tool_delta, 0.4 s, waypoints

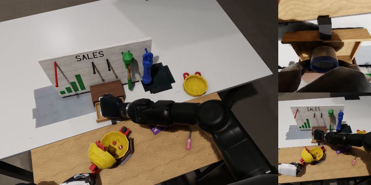R -114 820 414, -11 87 48, -98 -1 -20, 44, tips -31 78 171, -33 141 178, -32 98 117, -52 101 114, -69 103 109. L -159 809 143, 41 54 73, 87 -1 -49, 7, tips -7 95 171, -7 128 182, 6 98 122, 25 101 123, 44 103 122. Camera 862, 0 87 50, 100 0 0

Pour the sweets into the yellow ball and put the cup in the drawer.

R507502511500500500456i500500500 L500500500500500500493i500500500
